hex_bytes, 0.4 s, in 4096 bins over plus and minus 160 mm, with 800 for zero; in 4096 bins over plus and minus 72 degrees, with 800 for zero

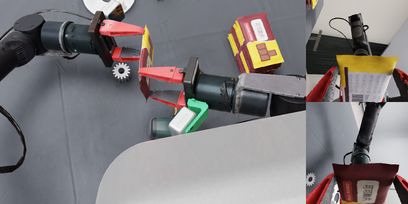R -3 557 199, -95 23 22, -18 -95 24, 66. L -22 579 280, 96 -22 -19, -18 -95 24, 66. Camera 785, 0 96 28, 100 0 0

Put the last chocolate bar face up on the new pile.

7F38068007FB7F87F8BEC7E081269B8178078000F4
